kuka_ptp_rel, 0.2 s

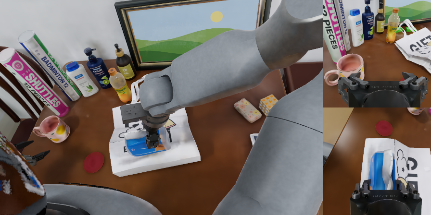R joints 51 68 -99 120 68 -31 -16, 335 37 183, 8 36 -93, 93 32 20, 55. L joints 110 -68 -89 -113 -14 29 68, 305 456 158, 75 -33 -57, -38 -93 5, 102. Camera 3 -198 870, 54 24 -81, 13 -97 -20

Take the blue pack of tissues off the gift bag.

R: PTP_REL {A1 0.49, A2 0.20, A3 -0.36, A4 -0.06, A5 0.33, A6 0.42, A7 0.00}
R: GRIP(14.3)
